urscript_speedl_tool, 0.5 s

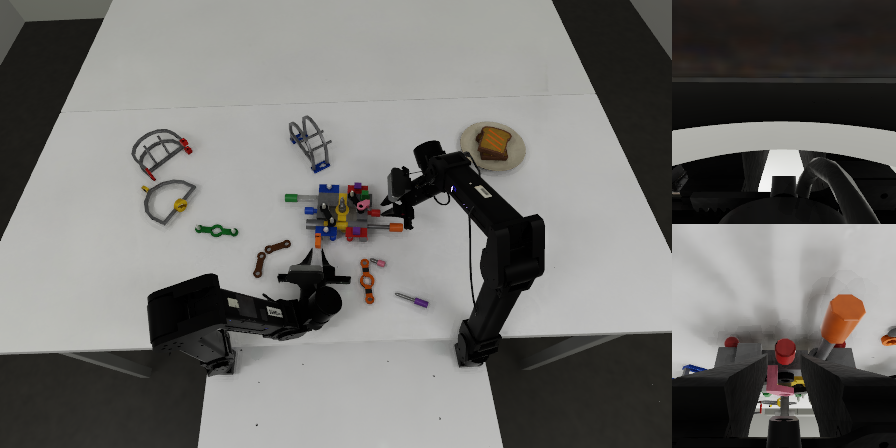R 109 856 520, -63 77 4, -5 1 -100, 29. L -66 868 402, 5 20 98, -100 0 5, 23. Camera 908, -2 87 49, 100 2 0

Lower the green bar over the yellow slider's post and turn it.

speedl(in_tool([0.001, 0.000, 0.000, 0.00, 0.00, 0.00]), a=5) # right
rq_move(171) # right
speedl(in_tool([0.000, 0.000, 0.000, -0.01, 0.00, 0.02]), a=5) # left
rq_move(188) # left
